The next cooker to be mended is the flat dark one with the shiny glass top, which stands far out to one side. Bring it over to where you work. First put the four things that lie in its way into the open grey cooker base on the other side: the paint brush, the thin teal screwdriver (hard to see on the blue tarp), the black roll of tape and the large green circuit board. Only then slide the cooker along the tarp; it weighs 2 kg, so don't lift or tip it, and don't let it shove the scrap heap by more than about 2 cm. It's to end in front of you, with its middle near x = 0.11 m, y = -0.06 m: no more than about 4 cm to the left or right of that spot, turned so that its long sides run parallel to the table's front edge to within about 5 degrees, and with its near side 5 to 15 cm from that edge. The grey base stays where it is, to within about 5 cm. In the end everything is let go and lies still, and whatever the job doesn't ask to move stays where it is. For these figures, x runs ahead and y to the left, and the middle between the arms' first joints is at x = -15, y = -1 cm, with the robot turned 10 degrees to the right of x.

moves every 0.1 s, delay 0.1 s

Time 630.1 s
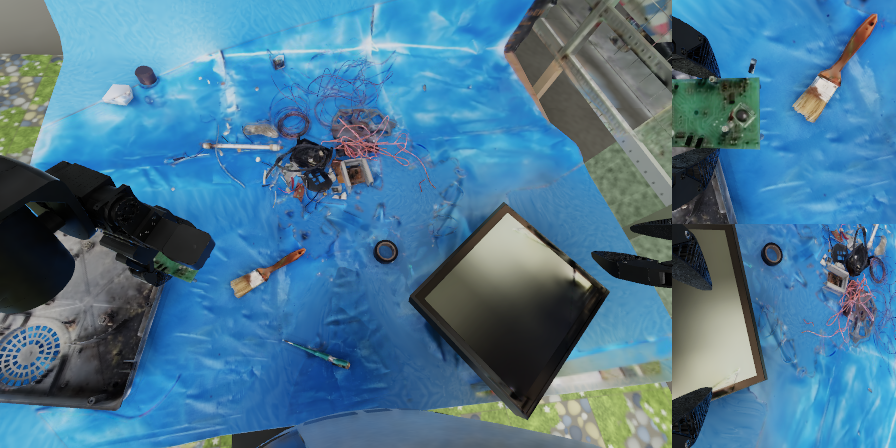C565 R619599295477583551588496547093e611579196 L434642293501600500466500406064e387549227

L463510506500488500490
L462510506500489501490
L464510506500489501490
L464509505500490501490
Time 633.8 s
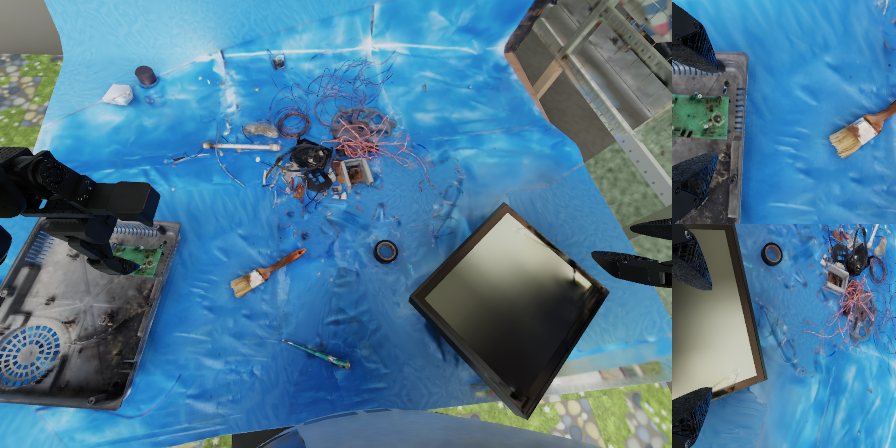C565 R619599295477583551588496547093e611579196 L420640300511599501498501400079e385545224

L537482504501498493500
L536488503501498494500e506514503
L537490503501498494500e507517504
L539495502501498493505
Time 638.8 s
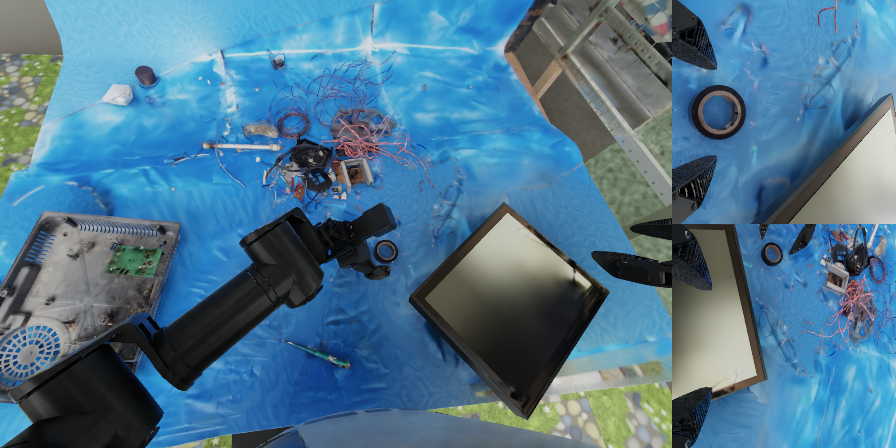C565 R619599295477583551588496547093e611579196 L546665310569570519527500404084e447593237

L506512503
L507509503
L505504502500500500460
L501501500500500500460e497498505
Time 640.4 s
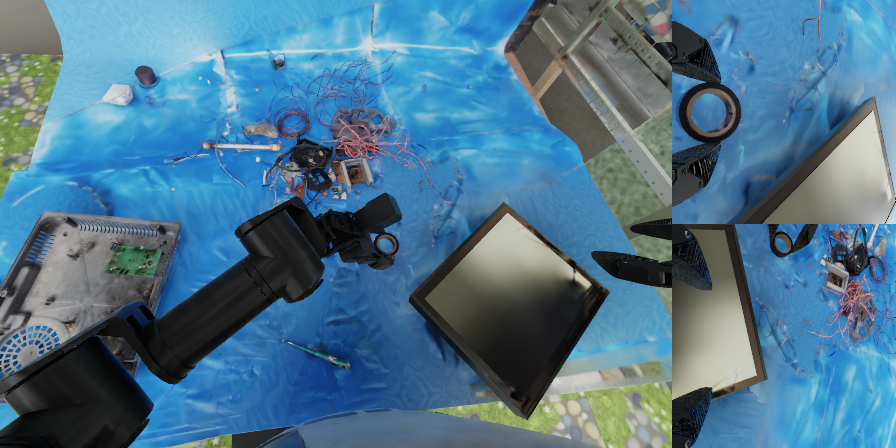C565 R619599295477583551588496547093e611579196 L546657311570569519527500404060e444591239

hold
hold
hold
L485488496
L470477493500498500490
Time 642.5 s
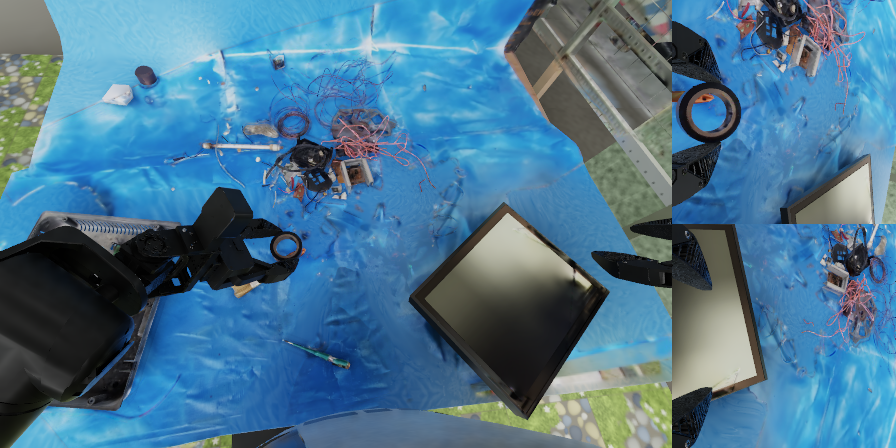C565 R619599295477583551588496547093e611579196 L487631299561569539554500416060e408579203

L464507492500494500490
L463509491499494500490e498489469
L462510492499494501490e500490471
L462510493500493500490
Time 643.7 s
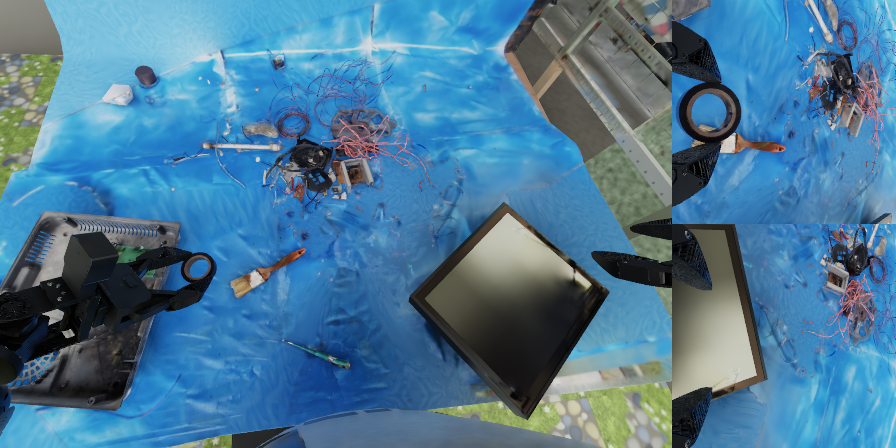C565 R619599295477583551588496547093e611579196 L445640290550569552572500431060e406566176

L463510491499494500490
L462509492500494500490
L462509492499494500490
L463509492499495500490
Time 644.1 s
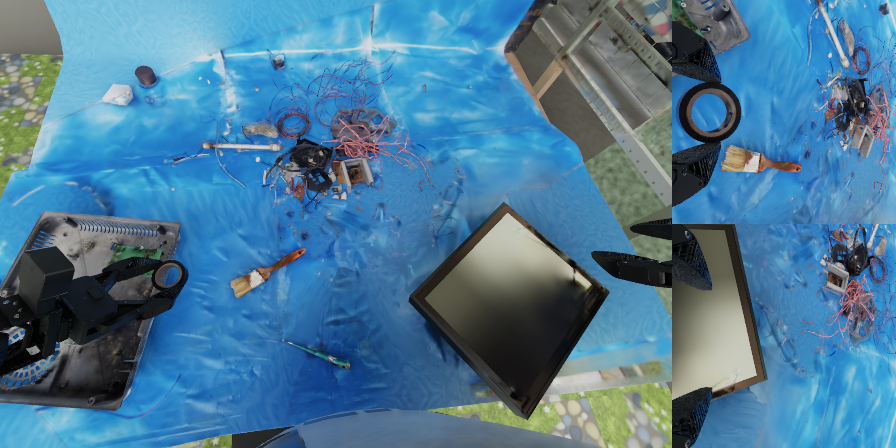C565 R619599295477583551588496547093e611579196 L431643287546569556577500436060e408564172

L464508492500495500490e507503495
L463509491500495500490e507504495
L462509492500495500490
L462509493500496501490
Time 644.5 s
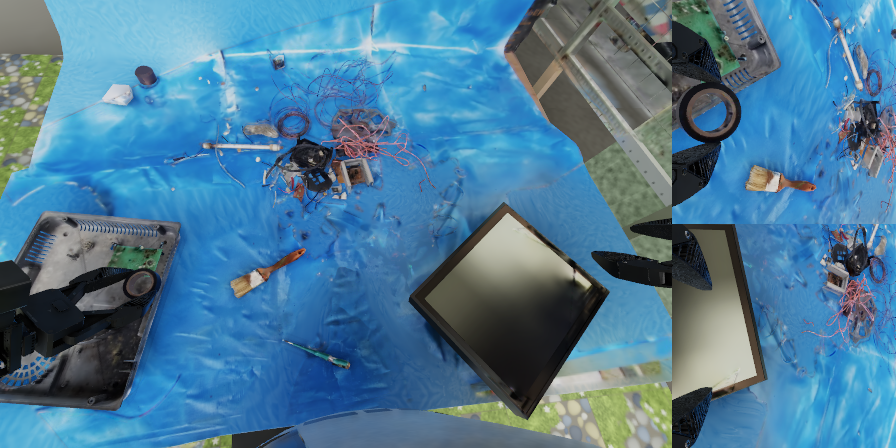C565 R619599295477583551588496547093e611579196 L415647284542569558581499442060e409565170

L463509493
L468516494
L471521495
L484516496
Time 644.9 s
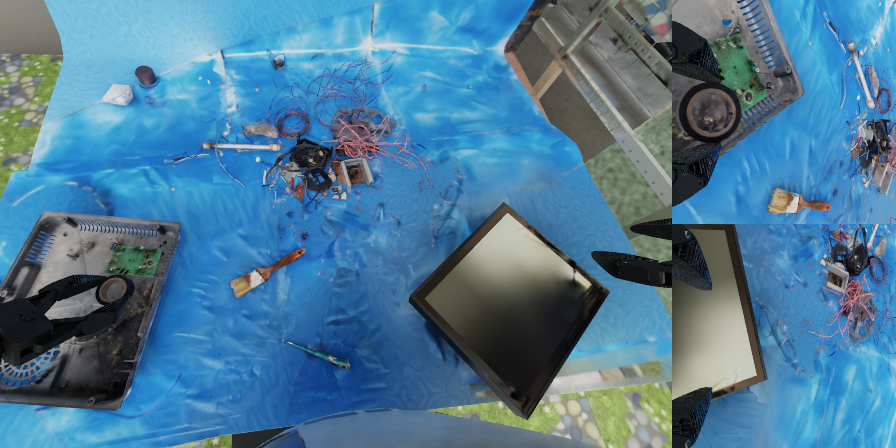C565 R619599295477583551588496547093e611579196 L404651281541569560582500443060e409566172

L491517498
L496520500
L496522498
L498515499
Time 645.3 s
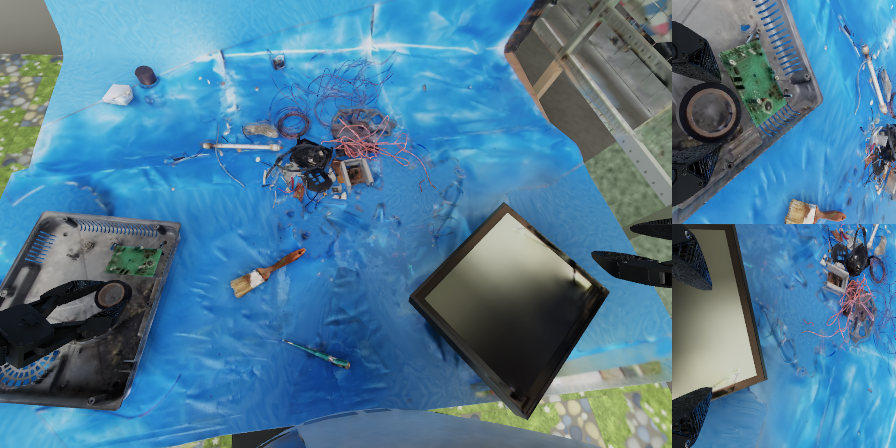C565 R619599295477583551588496547093e611579196 L400658281541569559582500443060e408568176

L500512499
L500511500
L500511499
L500509500
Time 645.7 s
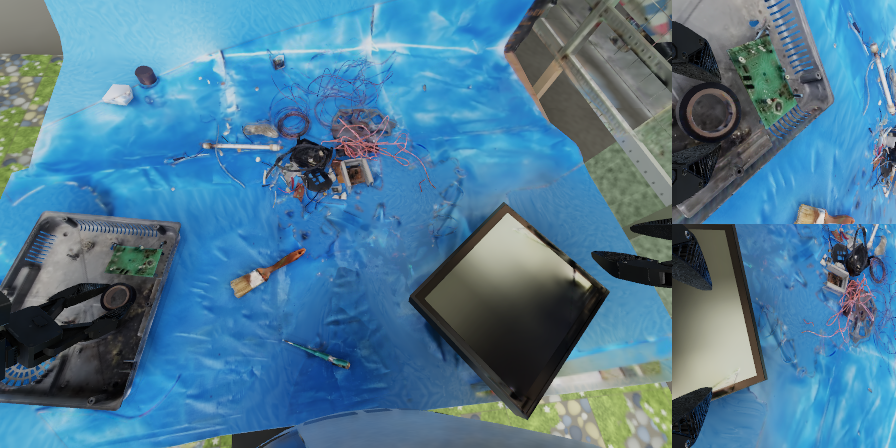C565 R619599295477583551588496547093e611579196 L400663280541569559582500443060e409571178

L501508500
L501507500
L500507500
L500506500
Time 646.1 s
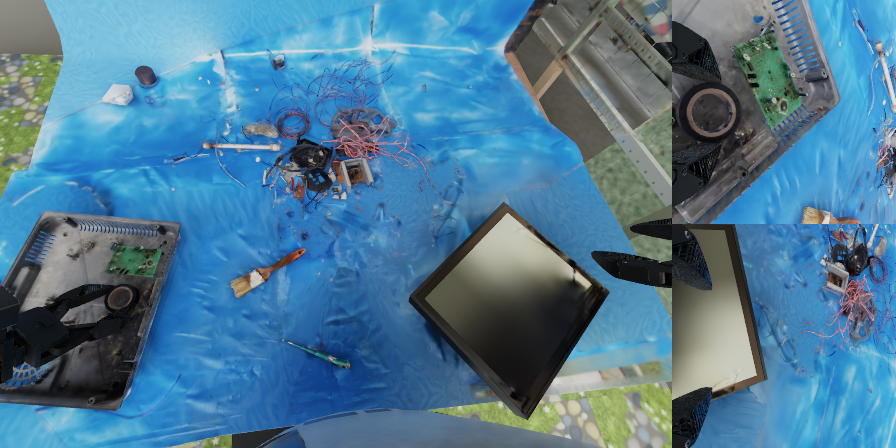C565 R619599295477583551588496547093e611579196 L400666280541569559582500443060e409572180

L500502500500500500514
L500501499500500500514
L500501498499500500513
L500501498499500500506
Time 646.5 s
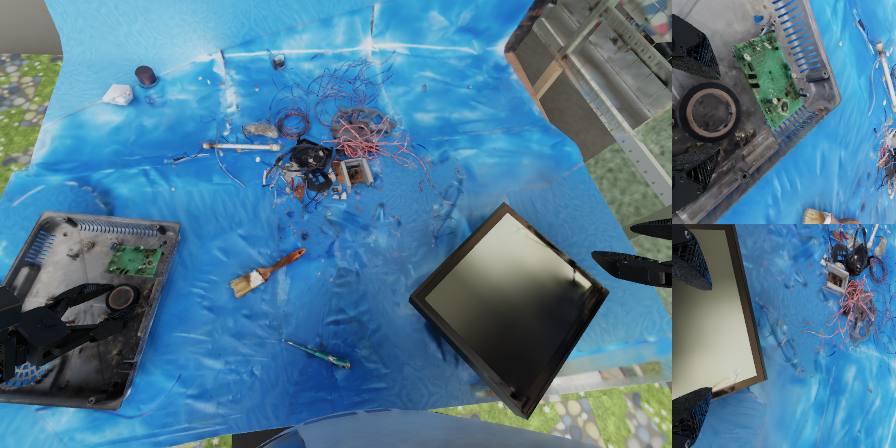C565 R619599295477583551588496547093e611579196 L400667281541569559582500443071e410573180

Le504503499
Le504503499
hold
hold
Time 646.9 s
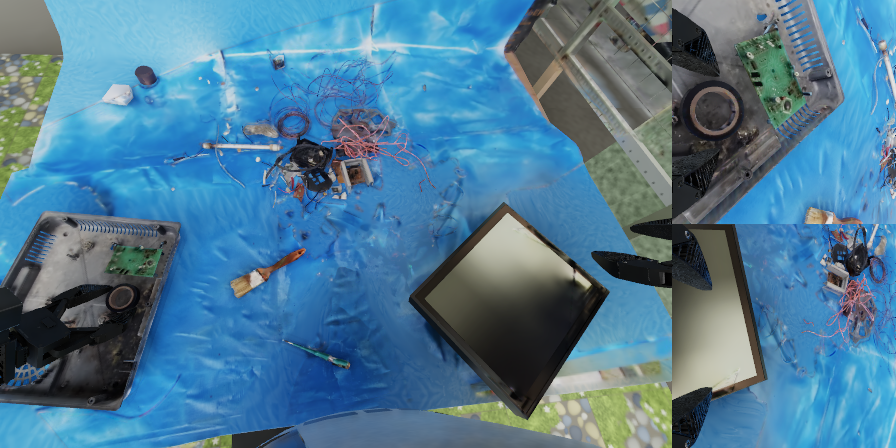C565 R619599295477583551588496547093e611579196 L400667280541570559582499443073e410573179

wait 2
L501481500
L501463500
L514452503499503502500
L526453503497506504500
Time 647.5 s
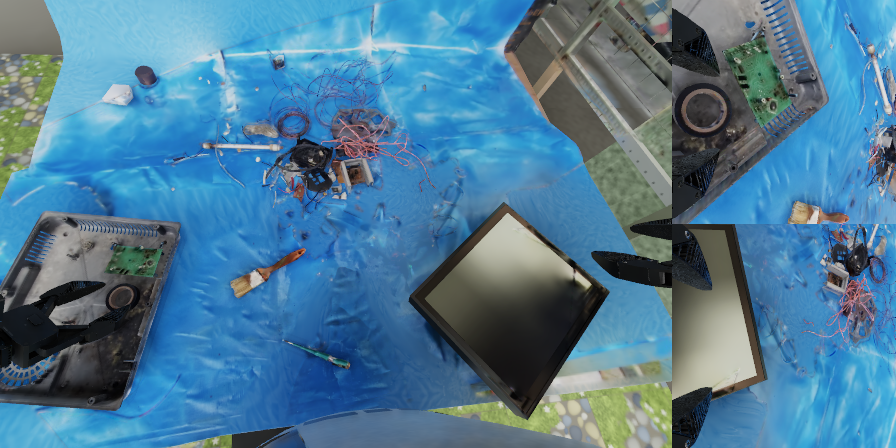C565 R619599295477583551588496547093e611579196 L401658280541570558583499444073e409569176

L539457506496508505500
L544463507496509506500
L543474507497508505500
L537482506497507504500e495499506
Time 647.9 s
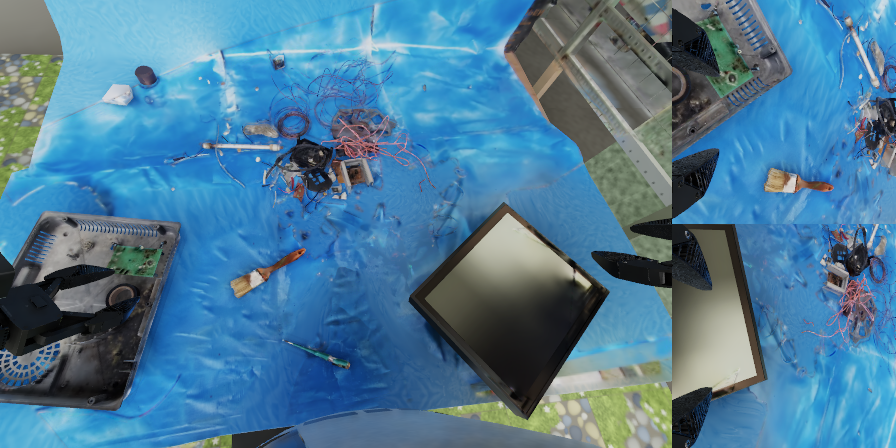C565 R619599295477583551588496547093e611579196 L417641283541577549576501435073e405562172

L535492504496506504495
L538494507497507504495
L538501506497507504495
L537505506496506504500
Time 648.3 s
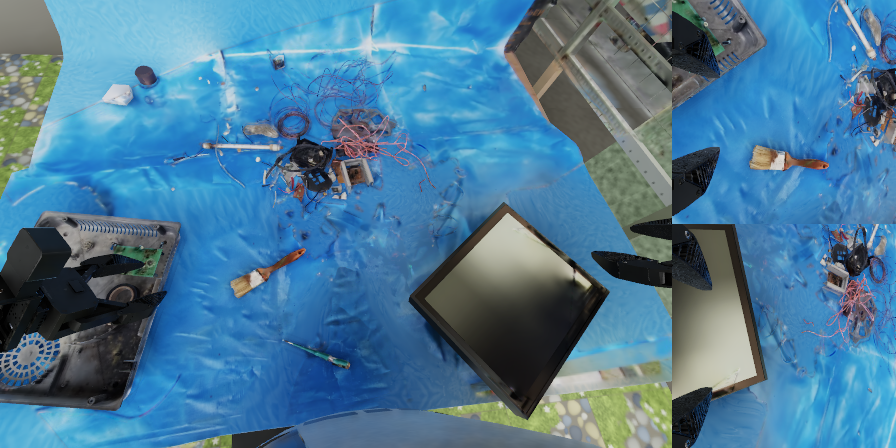C565 R619599295477583551588496547093e611579196 L429639285540581542571502430069e402562177

L536510505496506503500
L536512506497507503500
L534516504496507504500
L534516505497507504500
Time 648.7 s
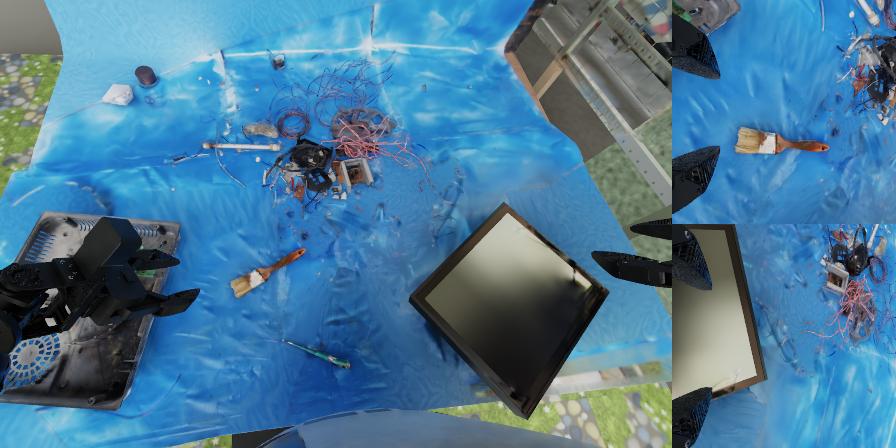C565 R619599295477583551588496547093e611579196 L442644286538586535566501425068e399566187

L533517506497506503500
L533519504496505503500
L531520505497505503500
L531520505497505502500
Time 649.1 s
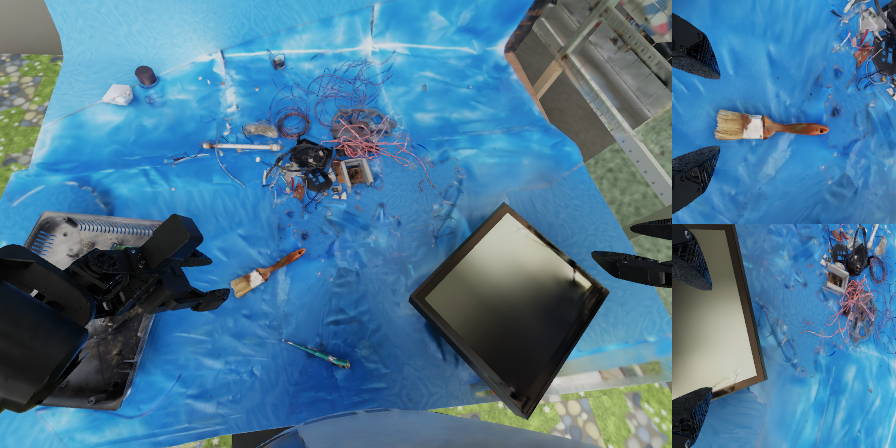C565 R619599295477583551588496547093e611579196 L456652289536589527559501419068e401572200

L519514503498503502500
L516512503499502501500
L514514504499502501500
L515515503498502501500
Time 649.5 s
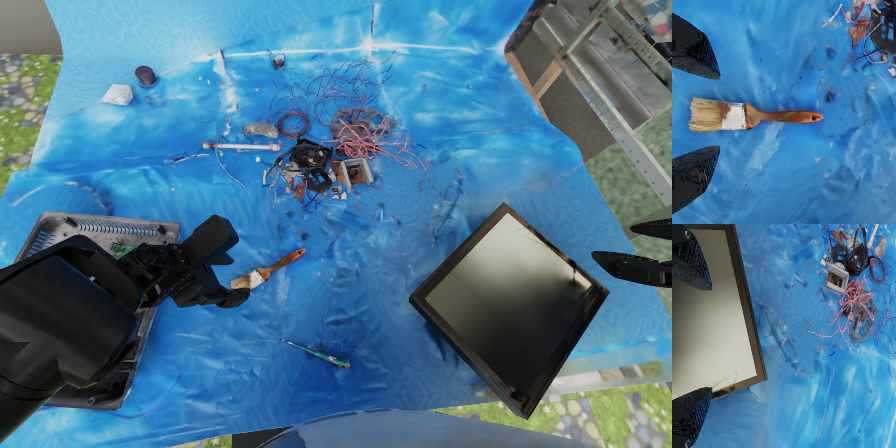C565 R619599295477583551588496547093e611579196 L464657290535591524556500417068e405577207

L510510502
L508509501
L505509502
L505509502
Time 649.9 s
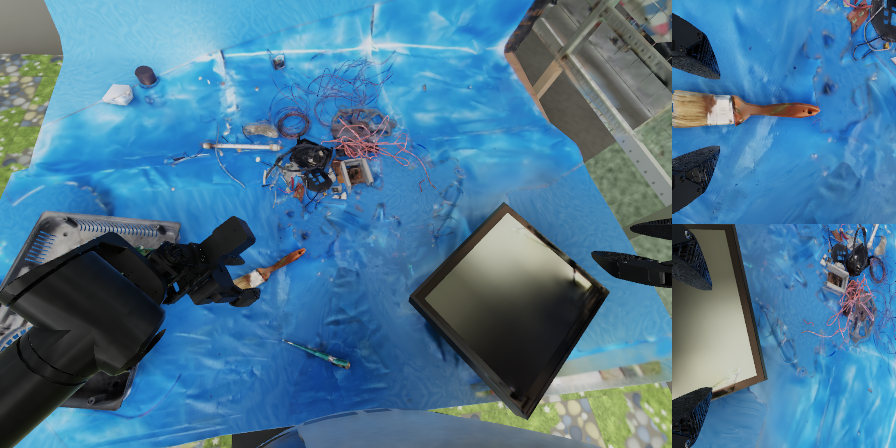C565 R619599295477583551588496547093e611579196 L467661291535591522555499416068e407579210

L504507502
L504507502
L503507502
L503507502
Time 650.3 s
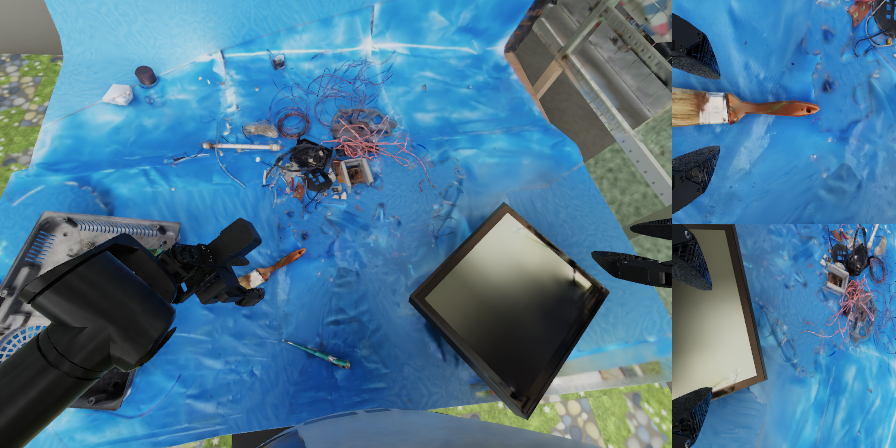C565 R619599295477583551588496547093e611579196 L469663291535591522555499416068e409581211

L502505501
L501502501
hold
hold
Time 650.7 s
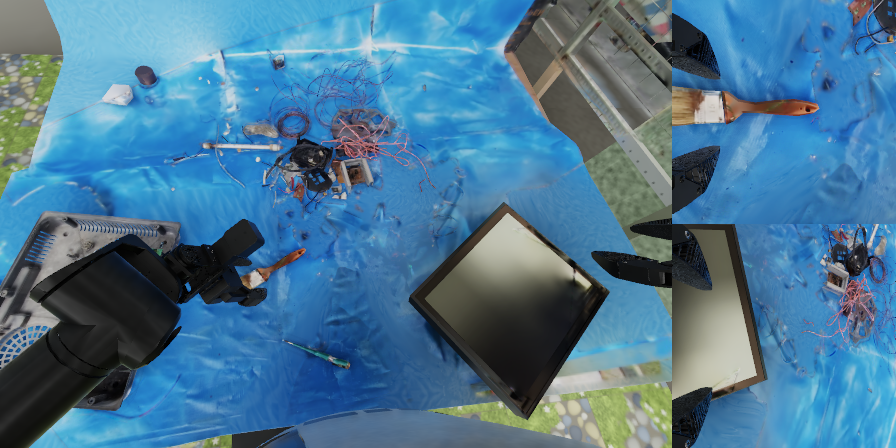C565 R619599295477583551588496547093e611579196 L469664292535591522555499417068e410582211

hold
L497506501500499501500
L493510502500498501500
L496511502
L500510502
L502506502500500500460
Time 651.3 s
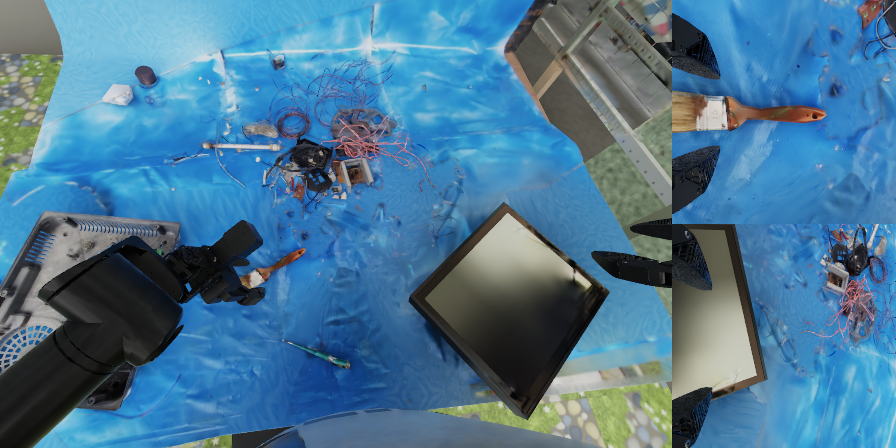C565 R619599295477583551588496547093e611579196 L468668293534591523557500417068e411582211

L501502501500500500460
L500500500500500500460
L500500500500500500460
L500500500500500500465
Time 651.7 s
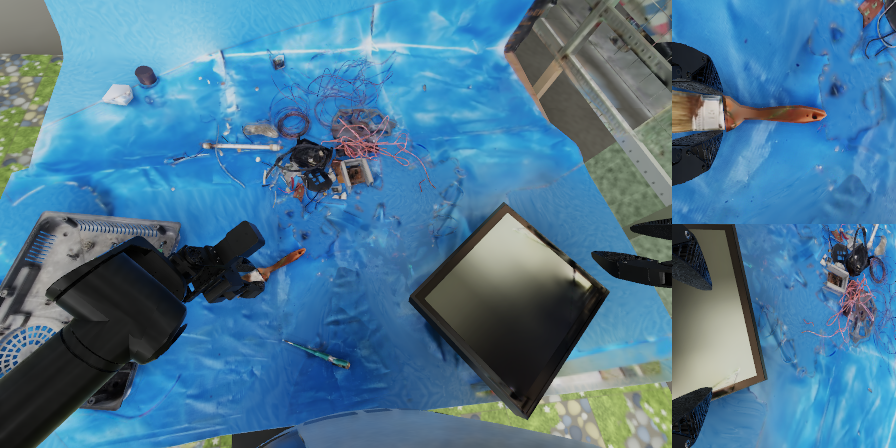C565 R619599295477583551588496547093e611579196 L468669293534591523556500417036e411583211

L500500500500500500465
L500500500500500500465
L499492500
L499483500
L495470500
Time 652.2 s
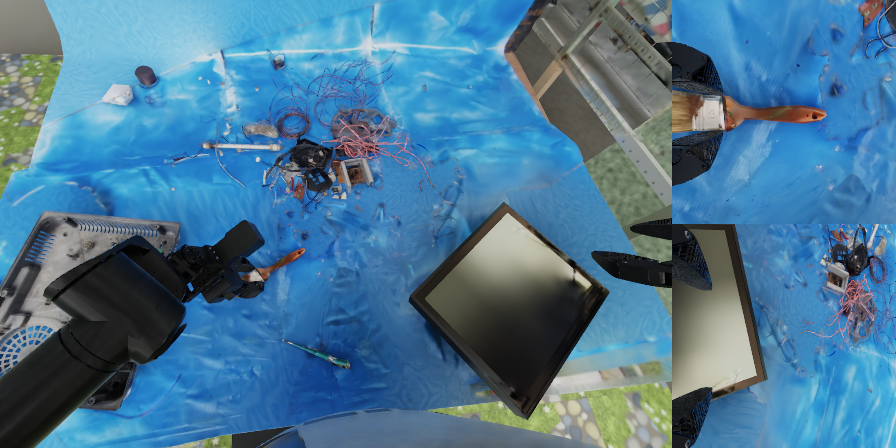C565 R619599295477583551588496547093e611579196 L468667293533592523557500418036e410582211

L492463499
L493475500
L498491500
L500500498
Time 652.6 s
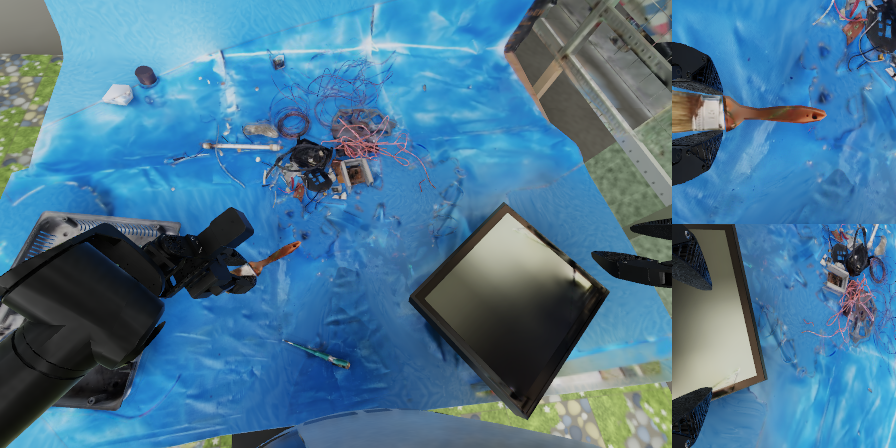C565 R619599295477583551588496547093e611579196 L466657293533591523557500418036e407579211

hold
hold
L486489495
L472479491500499499490
L460470491501498500490
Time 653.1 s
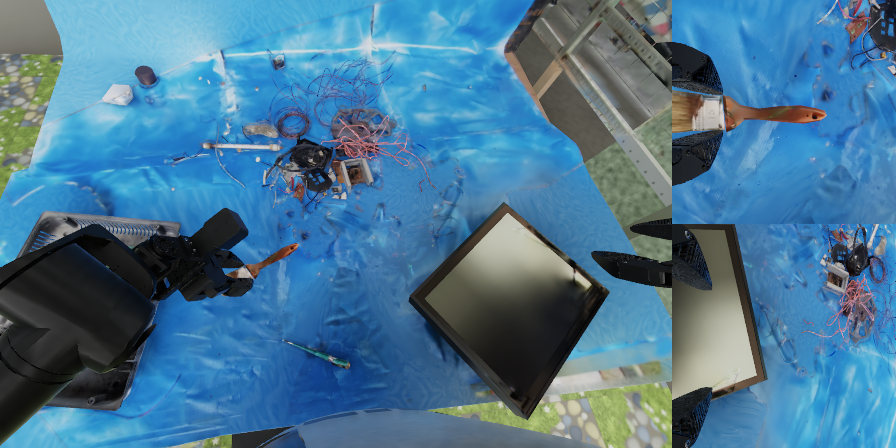C565 R619599295477583551588496547093e611579196 L461653291534591523557499418036e403576208

L456468489500497501490
L454466490501497501490
L454467489501497501490
L459473490
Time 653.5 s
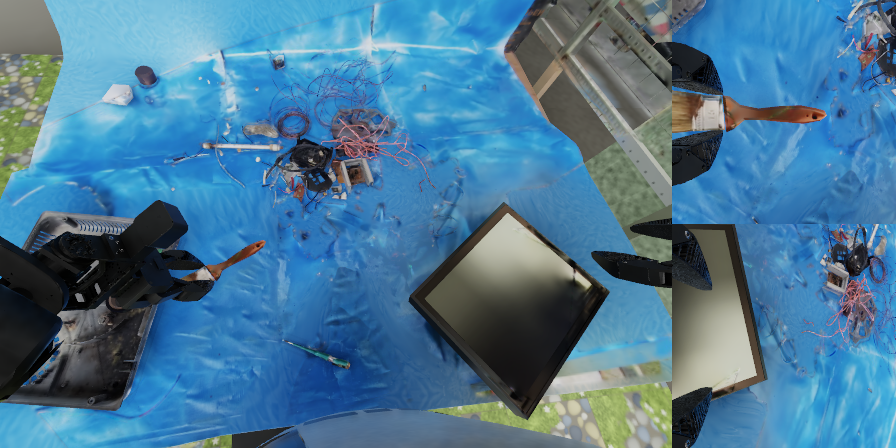C565 R619599295477583551588496547093e611579196 L446642286534591524559499420036e396566200

L464479492500498501490
L478489495
L478492495501498500490
L474491492
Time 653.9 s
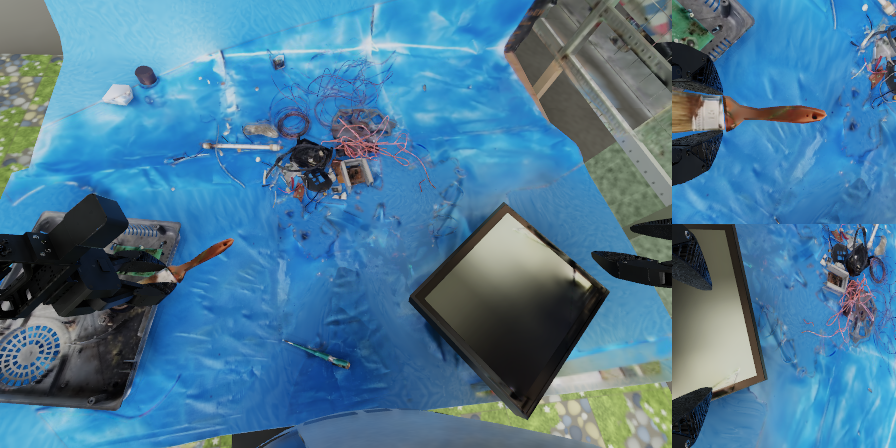C565 R619599295477583551588496547093e611579196 L434635284533591525561500421036e393558192

L464493490500497501490
L463496490500496501490
L464500490500497500490
L464503490500497500490
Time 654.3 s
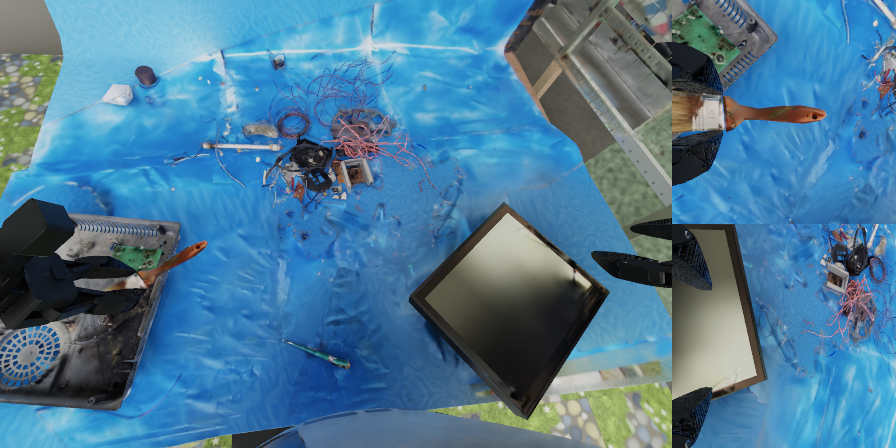C565 R619599295477583551588496547093e611579196 L421632280533591526563500422036e394554183

L463506490499497501490
L464508490499497501490
L465510490500497501490e507503489
L466512489500497500490e508504490
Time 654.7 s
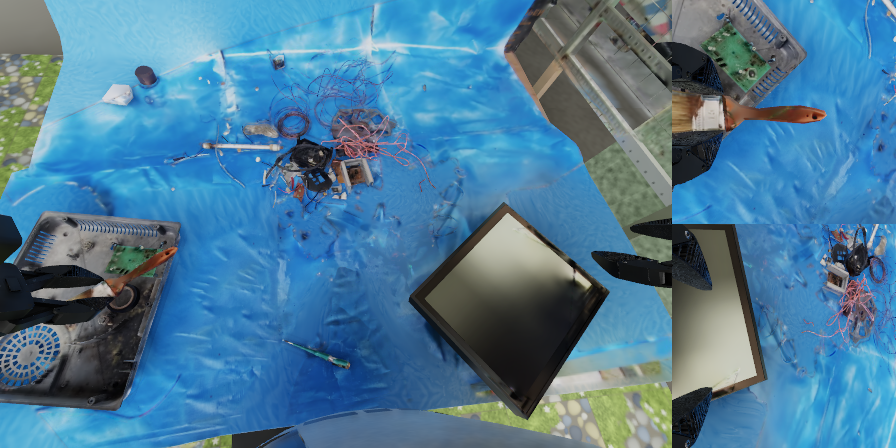C565 R619599295477583551588496547093e611579196 L407635276531591527565500424036e396553178

L467513489500497500490
L465512490499497500490
L466512490499497500490
L466512490500497500490
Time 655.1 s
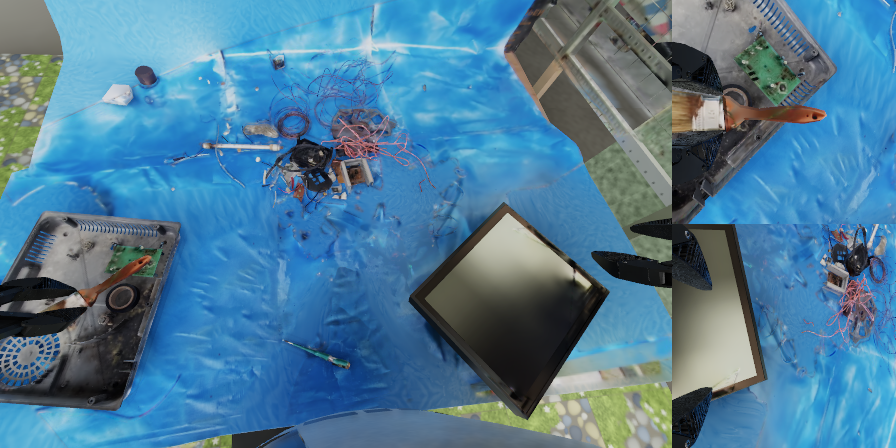C565 R619599295477583551588496547093e611579196 L394640272530591527568500426036e397554176

L467512490
L467512489500497500490
L467512491499497500490
L467511491
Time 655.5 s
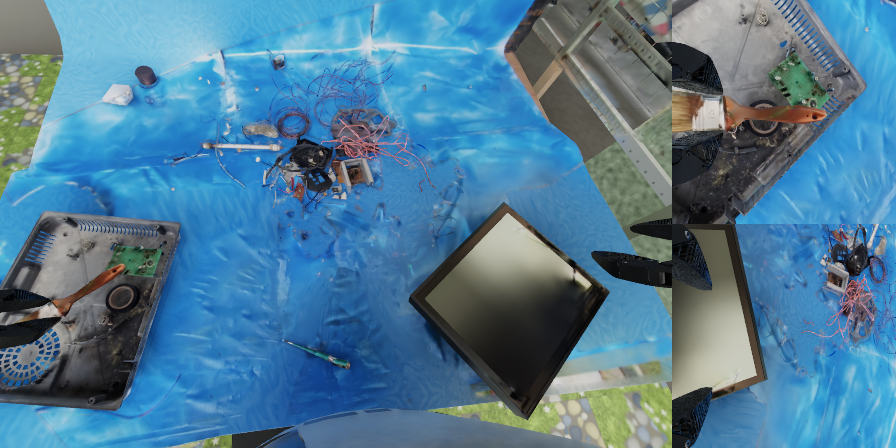C565 R619599295477583551588496547093e611579196 L383644269530591528570500428036e397554177

L468513491500498500490
L469515490
L474521492
L477525494
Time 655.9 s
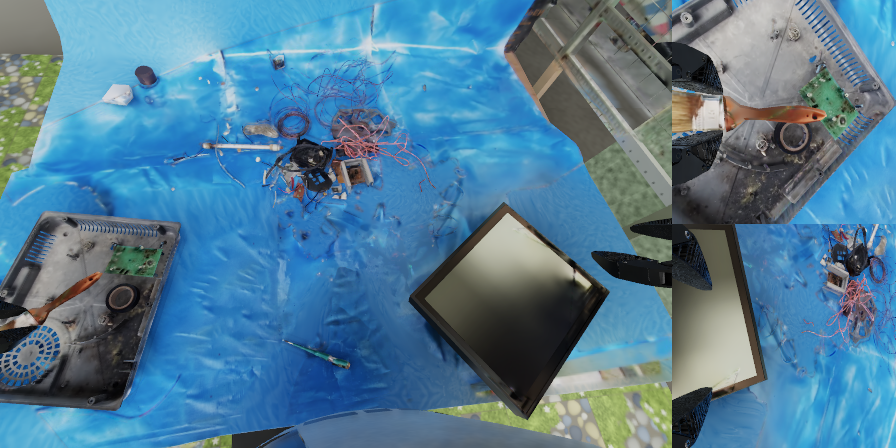C565 R619599295477583551588496547093e611579196 L371649265529591529571500429036e396555180

L488517496
L494517498
L497519501
L497520498e503512509
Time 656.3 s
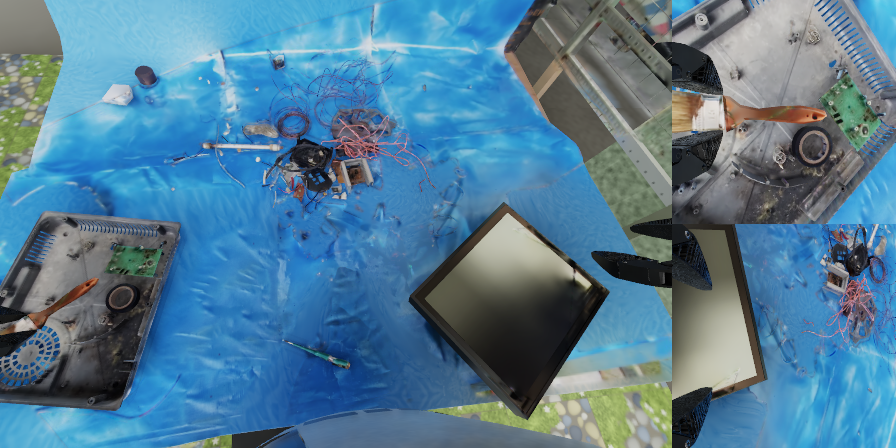C565 R619599295477583551588496547093e611579196 L366657264529591529571500430036e395557185

L498514498e504510505
L500511500
L500511500
L500510500
